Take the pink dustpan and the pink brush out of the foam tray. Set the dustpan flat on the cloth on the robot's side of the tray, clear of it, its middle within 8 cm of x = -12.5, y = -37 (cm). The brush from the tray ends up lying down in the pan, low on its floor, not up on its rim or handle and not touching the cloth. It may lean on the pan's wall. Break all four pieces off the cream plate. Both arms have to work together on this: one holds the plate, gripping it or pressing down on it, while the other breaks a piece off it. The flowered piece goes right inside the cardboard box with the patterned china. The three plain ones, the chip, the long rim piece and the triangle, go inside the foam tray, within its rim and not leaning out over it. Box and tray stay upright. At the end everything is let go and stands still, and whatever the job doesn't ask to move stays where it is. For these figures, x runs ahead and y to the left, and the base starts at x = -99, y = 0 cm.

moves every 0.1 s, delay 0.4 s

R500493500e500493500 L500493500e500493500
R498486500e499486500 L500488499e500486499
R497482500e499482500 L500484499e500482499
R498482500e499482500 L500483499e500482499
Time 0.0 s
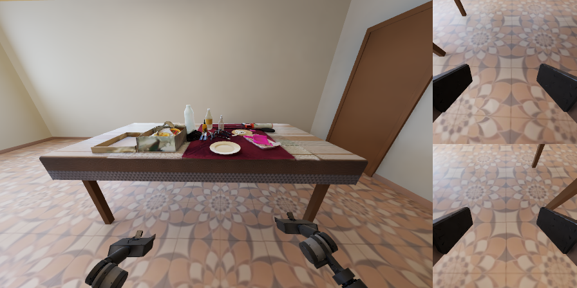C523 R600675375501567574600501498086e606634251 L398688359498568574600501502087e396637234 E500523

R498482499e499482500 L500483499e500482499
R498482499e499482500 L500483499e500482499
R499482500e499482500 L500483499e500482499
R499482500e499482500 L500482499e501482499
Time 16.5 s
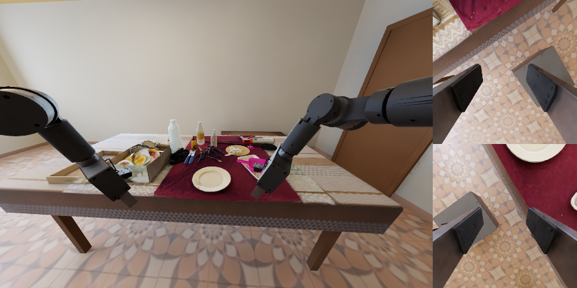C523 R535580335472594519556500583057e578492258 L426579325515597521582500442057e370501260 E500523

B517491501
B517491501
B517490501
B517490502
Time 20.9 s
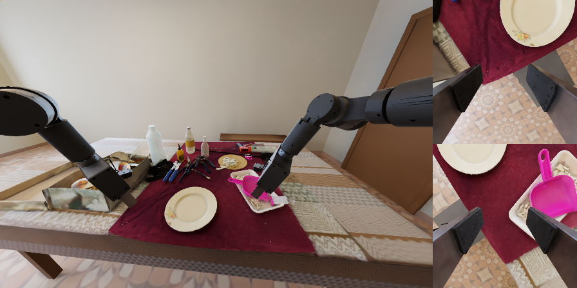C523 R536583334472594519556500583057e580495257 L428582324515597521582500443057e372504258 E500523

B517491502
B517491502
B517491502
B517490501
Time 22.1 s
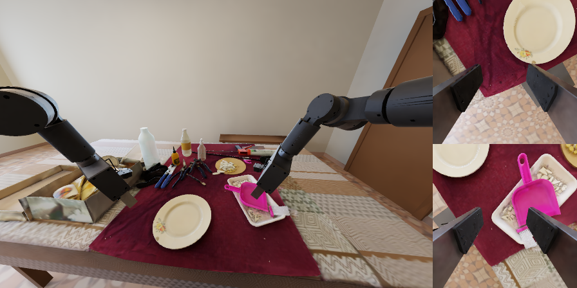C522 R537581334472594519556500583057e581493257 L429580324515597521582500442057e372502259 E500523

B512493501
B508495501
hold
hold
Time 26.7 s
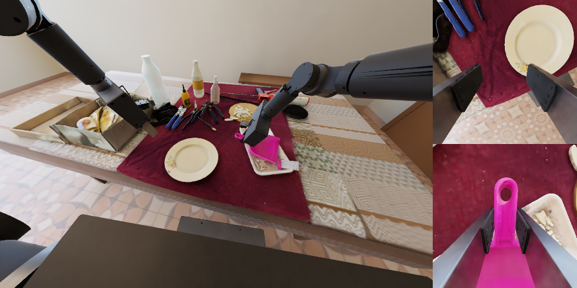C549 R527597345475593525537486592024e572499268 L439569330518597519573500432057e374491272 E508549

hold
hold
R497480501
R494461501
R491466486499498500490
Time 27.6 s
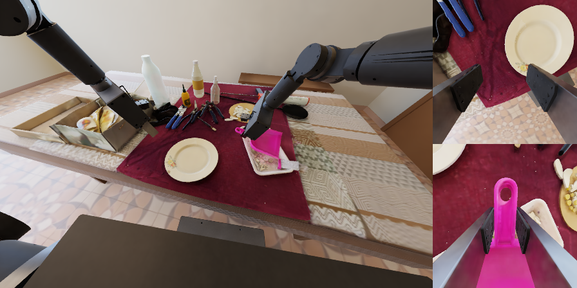C549 R526587345475594525537486592023e572497266 L439569330518597519573500432057e374491272 E508549

R488504437495493499490e510483475
R488502439496493500490
R487502437495493500490
R489509446496494500490
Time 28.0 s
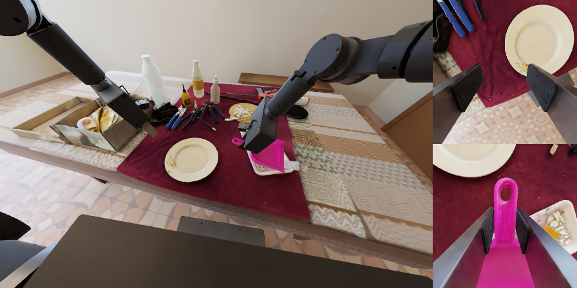C549 R520585320473595516528492596023e573488253 L439569330518597519573500432057e374491272 E508549

R491516455497495500490
R495531475
R497544491
R500532497
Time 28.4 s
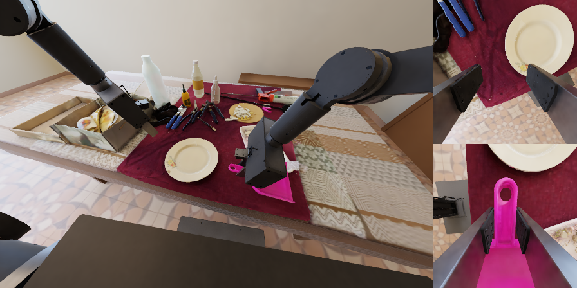C549 R516587297473596507519498598023e575483245 L439569330518597519573500432057e374491272 E508549

R500514499
R499507500
R500508499e504503510
R500505499e505502508
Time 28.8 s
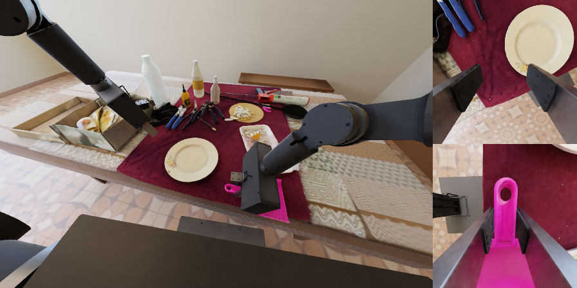C549 R514602287473596504516500599023e574484246 L439569330518597519573500432057e374491272 E508549

hold
hold
hold
R500500500500500500532
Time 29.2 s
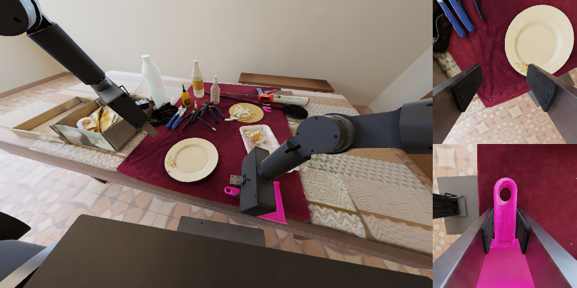C549 R514604287472596505517500599023e574485249 L439569330518597519573500432057e374491272 E508549

R500500500500500500532
R500499500500500500520
hold
hold
hold
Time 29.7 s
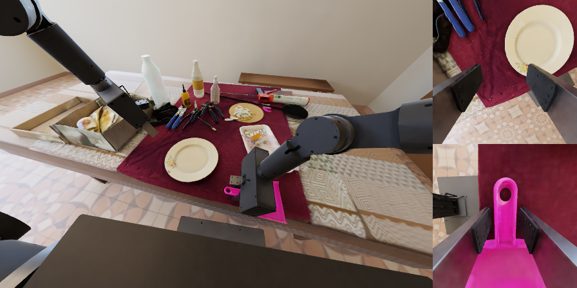C549 R514604287472596505517500599044e574485249 L439569330518597519573500432057e374491272 E508549

R504476502
R508452505
R524464517499503493500
R540485526496506486500
R549496530495506483500
R552500533495506483500
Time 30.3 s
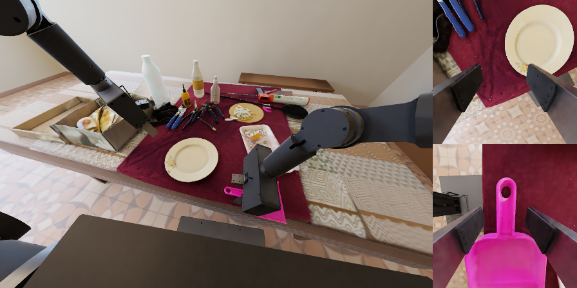C549 R515598287473596504517501599054e575484248 L439569330518597519573500432057e374491272 E508549

R554502534494507483500
R553502532494506483500e498520535
R554502532495506483500e500523537
R553502532495506484500
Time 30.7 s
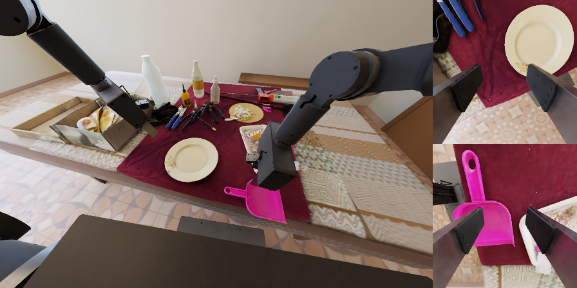C549 R532591299492600501524501597054e572485247 L439569330518597519573500432057e374491272 E508549

R531501519497504490500
R506501503
hold
hold
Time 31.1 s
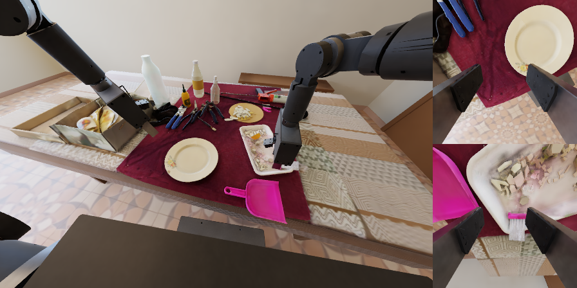C549 R554591314517598493534501594054e570493260 L439569330518597519573500432057e374491272 E508549

hold
R499514500500502500493
R498529500500504500493
R499525499
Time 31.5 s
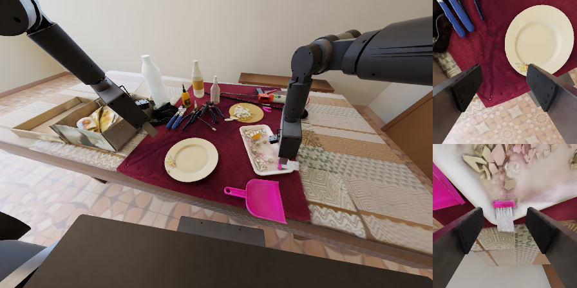C549 R560591318523597492536500593054e569498265 L439569330518597519573500432057e374491272 E508549

R500514499
R500510500e509503508
R499511500e511503509
R500506500500500501479
R500501500500500500479
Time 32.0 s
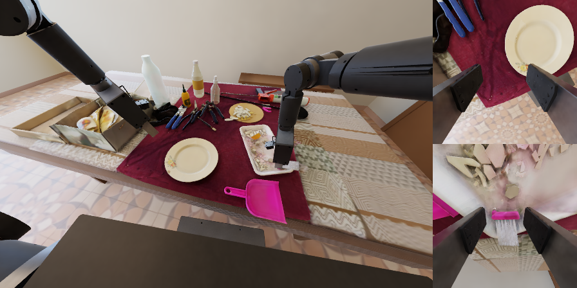C549 R559600317522597491539500592049e569500268 L439569330518597519573500432057e374491272 E508549

R500500500500500500490
R500500500500500500492
R500499500500500500493
R500499500500500500493
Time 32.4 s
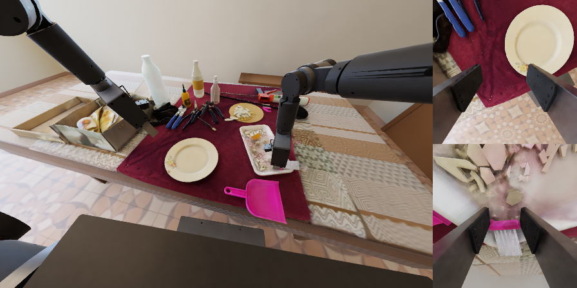C549 R559603317521597491539500592037e571501270 L439569330518597519573500432057e374491272 E508549

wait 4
R500499499500500500514
R500498499500500500511
hold
hold
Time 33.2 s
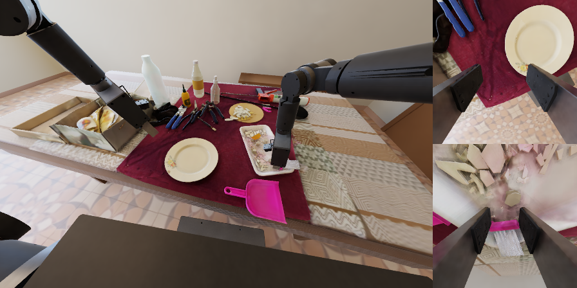C549 R558603318522597491539500592035e571501270 L439569330518597519573500432057e374491272 E508549

hold
hold
hold
hold
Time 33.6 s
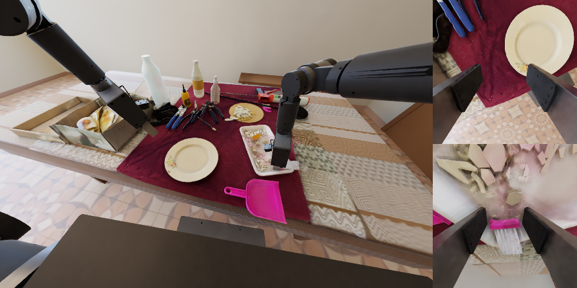C549 R559603317522597491539500592047e571501269 L439569330518597519573500432057e374491272 E508549

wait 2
R503500498
R506500497
R504500499500500500482
R501500500500500500482
R500500500500500500489
R500499500500500500489
R500499500500500500489
hold
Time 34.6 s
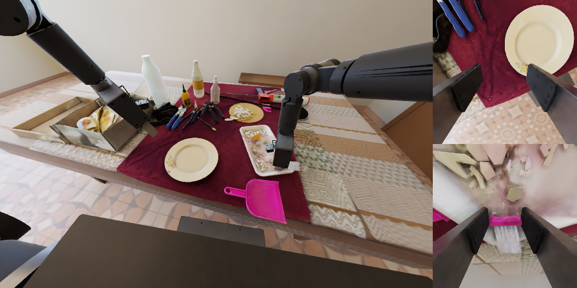C549 R560603316522597490539500592041e572500269 L439569330518597519573500432057e374491272 E508549

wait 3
R500484499
R499468498
R488471489500498502490
R479480479501495503490
R469490470502493504490
R463496464502491505490e501482476
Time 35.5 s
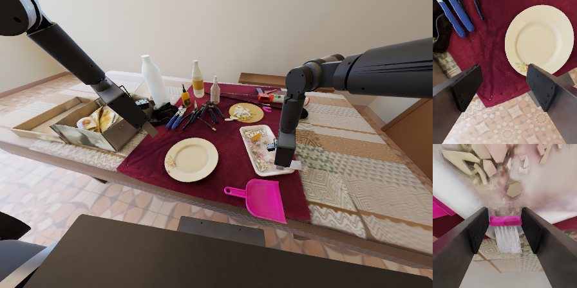C549 R560599316522597490539500592041e572498267 L439569330518597519573500432057e374491272 E508549

R461498462502491506490e503484478
R461498463502491506490
R465501466502492505490
R467504468502492505490
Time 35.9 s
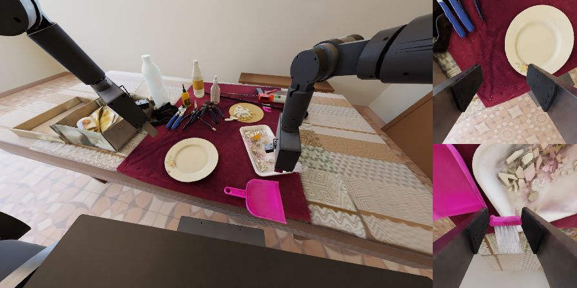C549 R548592303517598494530501595041e571491257 L439569330518597519573500432057e374491272 E508549

R480518481501495503490
R492530492
R498524497e499507514
R499513500e504505513
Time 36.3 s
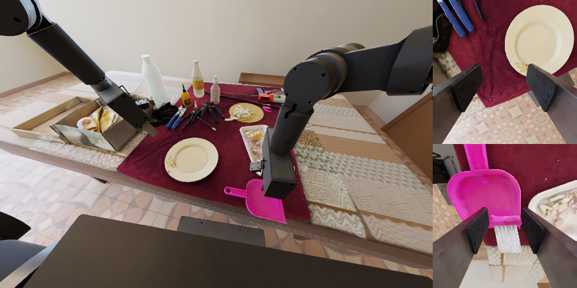C549 R533593288509600498518500598041e570487250 L439569330518597519573500432057e374491272 E508549

R499506500
hold
hold
hold
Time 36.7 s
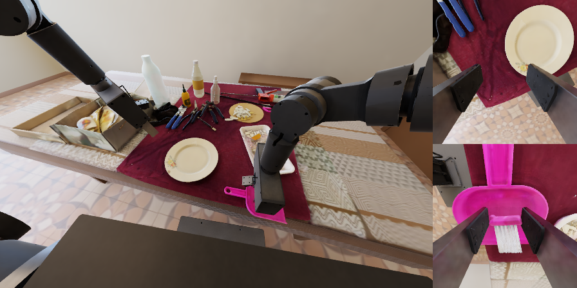C549 R531602286509600498517500599041e568488251 L439569330518597519573500432057e374491272 E508549

R500500500500500500514
R500500500500500500514
R500500500500500500506
hold
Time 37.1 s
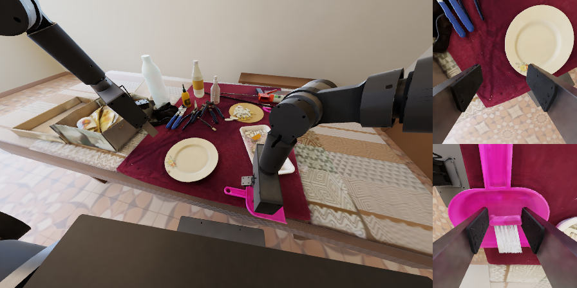C549 R531602286508600498516500599041e569488252 L439569330518597519573500432057e374491272 E508549

hold
hold
R497475501
R493451503
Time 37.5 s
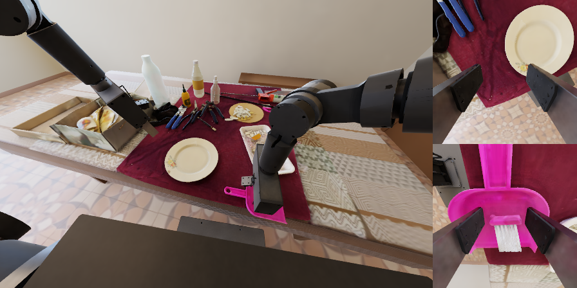C549 R531603286508600498516500599054e569488252 L439569330518597519573500432057e374491272 E508549

R481463510505504511460
R471483513509508521460
R464494517510510526468
R459498520511510528482
R457500520511511528500
R456501521511511528500
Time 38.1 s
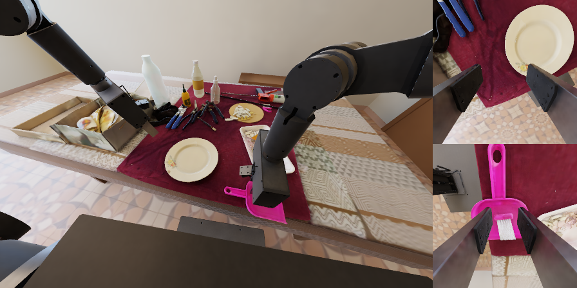C549 R525590289498600503520498598025e574485248 L439569330518597519573500432057e374491272 E508549

R458502520511510528500
R460503519510510528500
R457507522509509525500
R455512524508507521500
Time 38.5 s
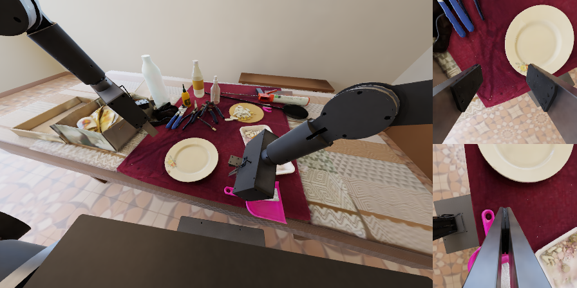C549 R505590298456586524539494592000e586485253 L439569330518597519573500432057e374491272 E508549

R452519526507503516500
R451525527507500512500
R471517514504499506500
R492506501
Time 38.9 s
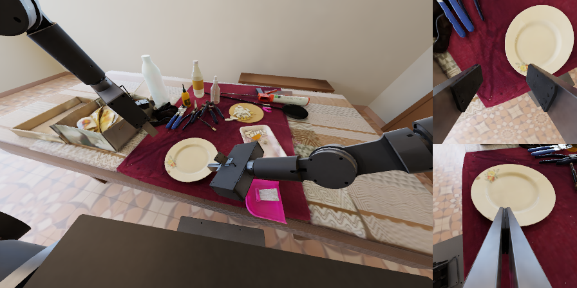C549 R489591306434563540551499586000e589496269 L439569330518597519573500432057e374491272 E508549

hold
hold
R500505502 L512511510498507503460
R499511504 L524524520496514506460
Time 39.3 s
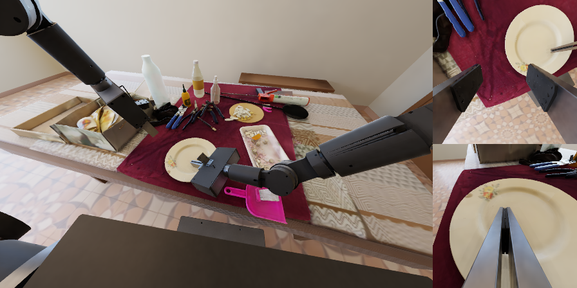C549 R473599314426550545552500585000e580513283 L439569330518597519573500432057e374491273 E508549

R499512502 L528530522495515508466
R499510500 L527529522495516508479
R500506500e504509506 L528530522494516508500
Re506507505 L528531522494515508500
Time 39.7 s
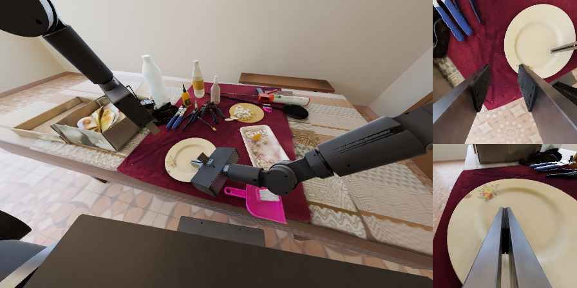C549 R473600315426550545552500585000e580515284 L443574334515598515566501425022e381493280 E509549

L528530521495516508500
L528530521495516507500
L516518512497509504500
L504507501
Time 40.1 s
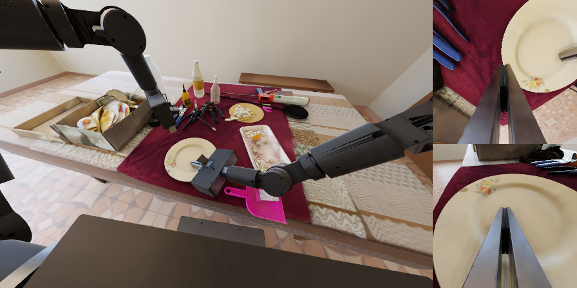C549 R472602315426549545552499586000e580518285 L454584344508599507549502413000e398499294 E509549

hold
hold
hold
hold
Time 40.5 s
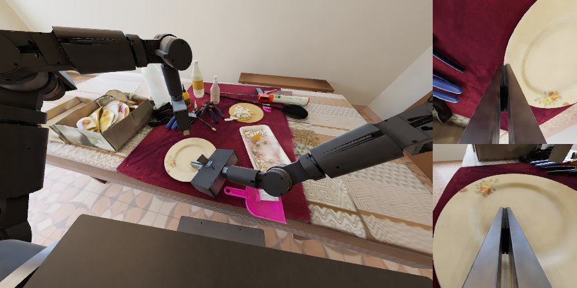C549 R473602315426549545552500585000e580519286 L462594350500600500532500405000e415510303 E509549

L499512501
R500502500 L499525502
L499520501
L499510500
L499507501
Re505505503 L499507503
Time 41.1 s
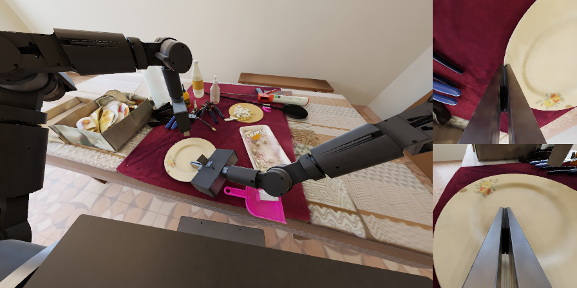C549 R472602315425549545552500585000e580519286 L462598350500600500532500405000e415511303 E509549

Re506506504 L499507503
L499507503
L500505502
L499503501
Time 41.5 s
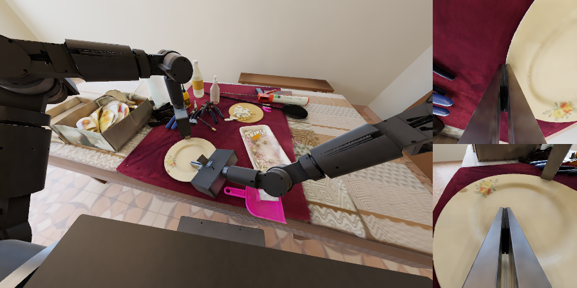C549 R472602316425549546552499586000e580520286 L462602351501600500533500405000e414513305 E509549

R501501497 L500490500
R502501495 L500481499
R502501496 L501481494500490500540
L501484490500480500540
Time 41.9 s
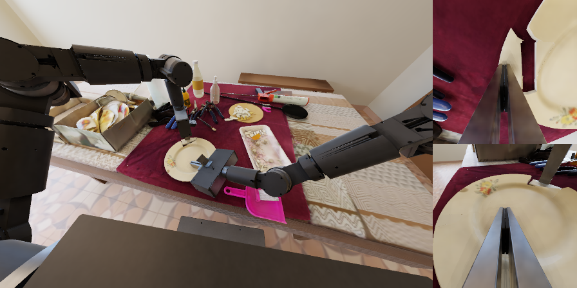C549 R472602316425549546552500585000e581521287 L461604352500600500533500406000e414513305 E509549

L501491494500488500532
Re503503502 L500497499500498500510
Re503503502
hold
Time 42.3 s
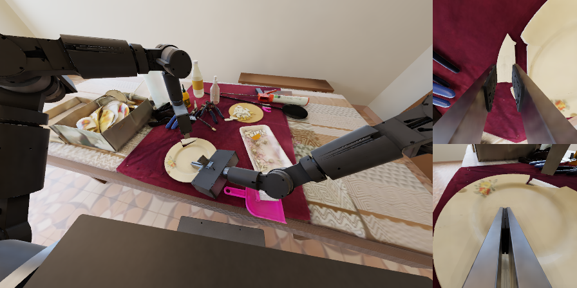C549 R473602315426548546552500585000e582521287 L461598350501600500543500410029e415511304 E509549

hold
hold
L498507501500503500490
L496514502500506500490
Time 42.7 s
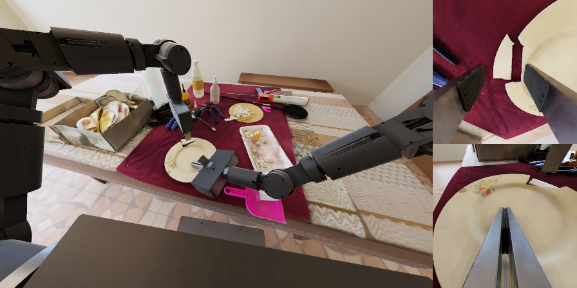C549 R473602315426548546552499585000e582521287 L462596350501600501549500413050e415509302 E509549

L497514501500504500500
L499511500
L500511500
L500511500
